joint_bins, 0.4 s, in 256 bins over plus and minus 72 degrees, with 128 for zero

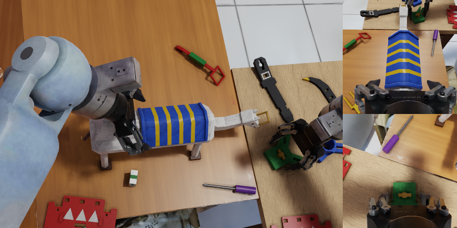R joints -7 54 -36 68 -12 0 -77, 499 -182 13, -11 24 -97, 91 41 0, 67. L joints 7 -48 23 -78 -4 28 75, 540 139 136, 4 -50 -87, -100 -9 0, 99. Camera 294 213 872, 34 -16 -93, -6 -99 14

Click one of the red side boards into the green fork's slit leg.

130 127 124 128 132 129 130 65 130 125 129 130 128 127 123 146
